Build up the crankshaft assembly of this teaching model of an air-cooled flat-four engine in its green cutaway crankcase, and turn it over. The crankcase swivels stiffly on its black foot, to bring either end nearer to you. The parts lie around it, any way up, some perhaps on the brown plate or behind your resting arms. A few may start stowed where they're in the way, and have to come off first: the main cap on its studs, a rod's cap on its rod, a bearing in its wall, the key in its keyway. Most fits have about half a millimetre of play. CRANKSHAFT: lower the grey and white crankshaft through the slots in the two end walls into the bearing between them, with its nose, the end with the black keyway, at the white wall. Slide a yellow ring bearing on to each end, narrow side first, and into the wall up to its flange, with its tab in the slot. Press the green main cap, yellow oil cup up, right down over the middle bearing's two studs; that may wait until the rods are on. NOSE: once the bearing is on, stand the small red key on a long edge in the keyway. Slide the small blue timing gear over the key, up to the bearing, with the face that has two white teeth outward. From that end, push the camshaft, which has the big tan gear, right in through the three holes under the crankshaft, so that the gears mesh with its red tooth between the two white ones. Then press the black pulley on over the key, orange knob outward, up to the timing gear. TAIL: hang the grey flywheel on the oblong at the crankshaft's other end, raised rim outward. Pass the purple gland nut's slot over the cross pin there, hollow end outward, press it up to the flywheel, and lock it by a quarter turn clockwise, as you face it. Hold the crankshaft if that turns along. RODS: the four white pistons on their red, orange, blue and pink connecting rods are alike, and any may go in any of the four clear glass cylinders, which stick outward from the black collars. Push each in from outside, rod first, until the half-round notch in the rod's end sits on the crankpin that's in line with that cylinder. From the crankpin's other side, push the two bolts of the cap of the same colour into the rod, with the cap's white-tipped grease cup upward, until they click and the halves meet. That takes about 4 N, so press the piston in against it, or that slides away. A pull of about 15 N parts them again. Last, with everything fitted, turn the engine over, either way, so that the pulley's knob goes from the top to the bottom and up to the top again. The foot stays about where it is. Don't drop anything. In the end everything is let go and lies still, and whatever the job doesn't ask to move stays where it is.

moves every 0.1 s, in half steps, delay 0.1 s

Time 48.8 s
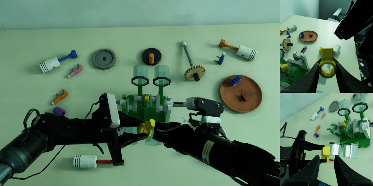C563 R515645301443565550578561510027 L504657303588544517523491403031

R510496501479484495500 L506492499
R504490499478476499500 L506490497
R490492499482478503500 L506488499
R480498501489482506500 L504488499
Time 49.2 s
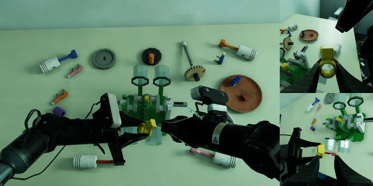C563 R518644301442572538580560509027 L504657303588545517524491403031

R479504505495488505500 L504488499
R479504509497492505500 L504490497
R479504511497492507500 L502494498
R481502511499494506500 L502494500
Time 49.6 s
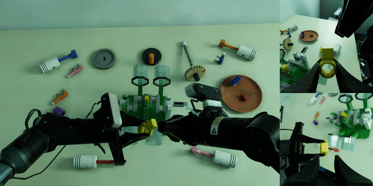C563 R516645301438572530578562512027 L505657303588544517523492403031

R487498510 L500496500
R491498509
R494498511
R494498511
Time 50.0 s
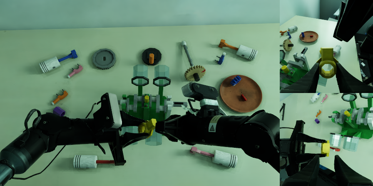C563 R514645301436572528577563514027 L505656303588544517523492403031

R494498511
R495496509
R497496507
R499496504
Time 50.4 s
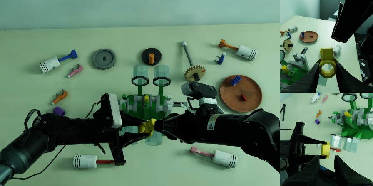C563 R514646302436571529576563513027 L505656303588544517523492403031

hold
hold
hold
R491510505
R483518509498502500500
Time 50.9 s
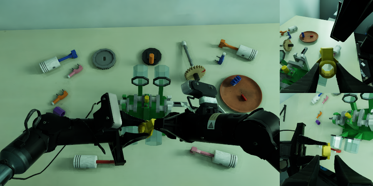C563 R514645302436571529576564513027 L505656303588544517523492403031

R479522509
R481522507
R484520502
R486520500
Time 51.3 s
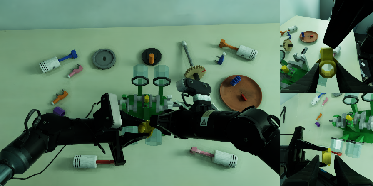C563 R511648305436570530576564513027 L505656303588544517523492403031

R488520498
R487520496
R489520495
R491518495
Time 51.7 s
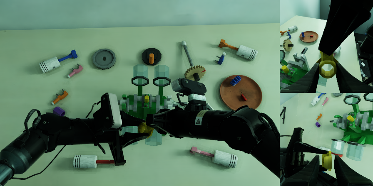C563 R509649306436570530576564513027 L505656303588544517523492403031

R495514495
R497512492
R499510492
R499510492
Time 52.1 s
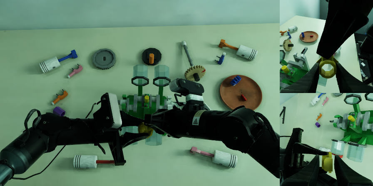C563 R508650306436570530576564513027 L505656303588544517523492403031

R499510492498498498485
R499510492498498498485
R501508494498500498493
R499504494
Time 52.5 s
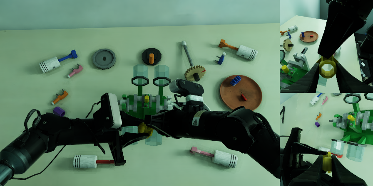C563 R508651306436570530576564513015 L505656303588544517523492403031

R499504494
R499504496
R499502496498498498485
R499502496498498498485
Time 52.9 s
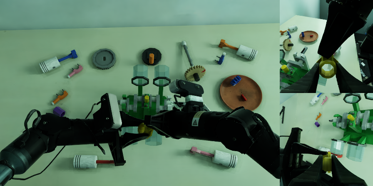C563 R508651306436571530576564512015 L505656303588544517523492403031

R499502496498498500486
R499502496
R499502496
R499502496
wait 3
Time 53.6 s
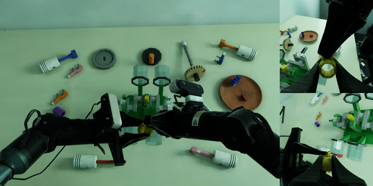C563 R508651306436571530576564512015 L505656303588544517523492403031

hold
L500498502502500500514
L500498502502500500510
L500498500502500500507
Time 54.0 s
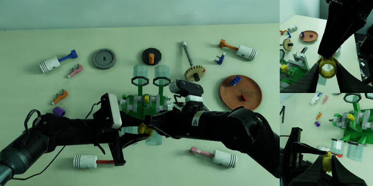C563 R508652305436571529576564512015 L505656303588544517523492403037

R503498506
R503498508
R501498506
R503498506 L488496500
R503498506 L477492497498500500500
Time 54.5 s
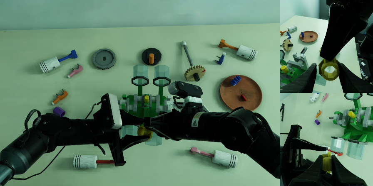C563 R508652305435571528576564513015 L505656303588544517522493403041

R501496506 L481494495
R501498504 L479496493
R503498504 L477498491
R503498504 L478498489
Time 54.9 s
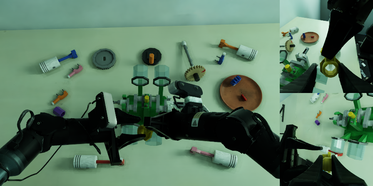C563 R508652305435571528576564512015 L502654303588543518523493403041

L480498487
L482500484
L482502484
L482502486
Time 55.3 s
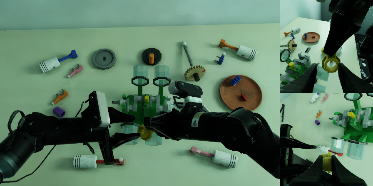C563 R508652305435571528576564513015 L499652303588543519524494403041

L486504486496504503500
L492506487496504503500
L496508488496504503500
L496510488494504503500
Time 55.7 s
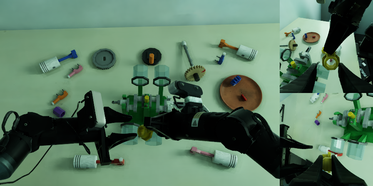C563 R508652305435571528576564513015 L497651303588543519524494403041

L498510488494504503500
L498508488
L499506492
L499506494
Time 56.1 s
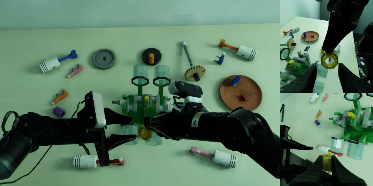C563 R508652305435571528576564513015 L497652302588544517523493403041

L499504496
hold
hold
R525498517509506491490 L487510492496498503500
R551496533518512483490 L476516485493498505500
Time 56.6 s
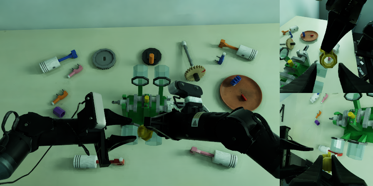C563 R508652305436571528576564513015 L497652301588544517522492403041

R551494533518510483490 L478514485493498505500
R560492538520512483490 L486508490494498503500
R567494541519514481490 L495504497
R555496532516514484490
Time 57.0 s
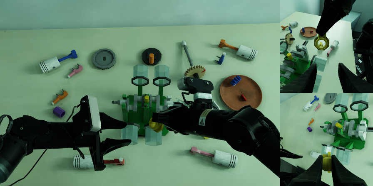C563 R516651311445574539583555514015 L494654299587547516524490403041

R560508536513514478490
R565518543512516474490
R556518536509514478490
R554530539504514475490
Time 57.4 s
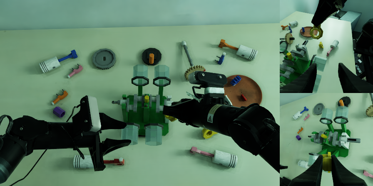C563 R525651317457575550589544512015 L494654299587547516524489403041

R556546540502514471490
R550548537500512472490
R550558537496510470490
R550566537493510469490
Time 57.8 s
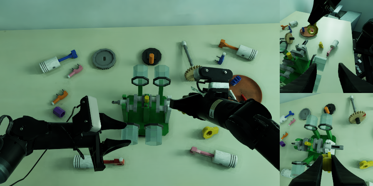C563 R533656323471579554595531507015 L494654299587547516524489403041

R547564532494510471490
R545562530494510473490
R542558526492508475490
R540556523493508477490
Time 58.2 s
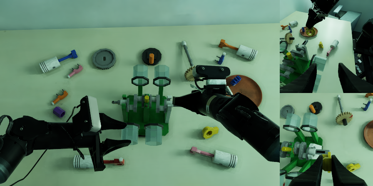C563 R539665329485583554599516502015 L494654299587547516524489403041

R533550519493506479490
R526534510496504484490
R513530508496504488490
R507528505497504490490
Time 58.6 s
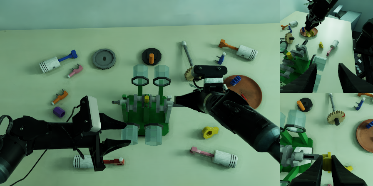C563 R543671332494585553600507500015 L494654299587547516524489403041

R501530504495504491490
R499528504497502490490
R497524505497502492490
R497520505497502492490
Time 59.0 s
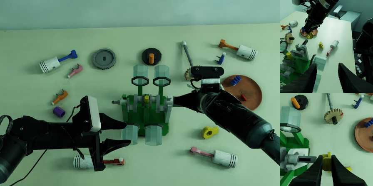C563 R544675333499586551600502498015 L494654299587547516524489403041

R497518505497500492490
R499514504497500494490
R500510502
R502508500
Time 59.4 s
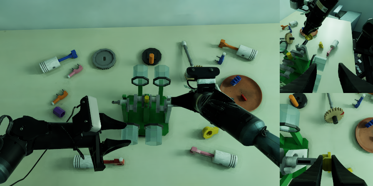C563 R543677334501586551600500498015 L494654299587547516524489403041

R502506500
R502506500
R502506498
R502504498
hold
